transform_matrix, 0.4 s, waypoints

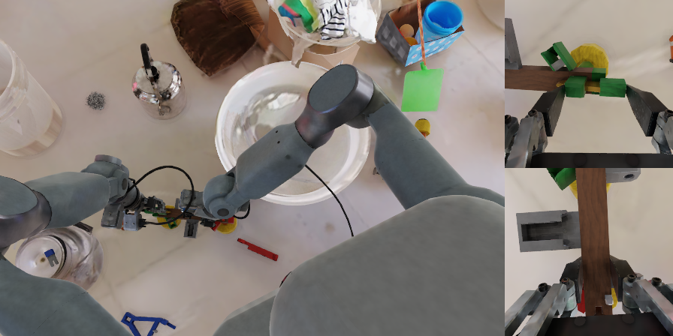R 356 112 107, 14 23 -96, 86 -51 0, 28. L 431 240 135, -7 -12 -99, 51 85 -14, 64. Camera 110 68 1198, 28 -14 -95, -44 -90 0
right matrix: 0.495 0.859 0.135 0.356 0.828 -0.513 0.227 0.112 0.264 0.000 -0.965 0.107; gripper: 0.028
left matrix: -0.860 0.506 -0.071 0.431 0.511 0.852 -0.118 0.240 0.001 -0.138 -0.990 0.135; gripper: 0.064

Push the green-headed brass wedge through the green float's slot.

right gripper: 0.000
left gripper: 0.079
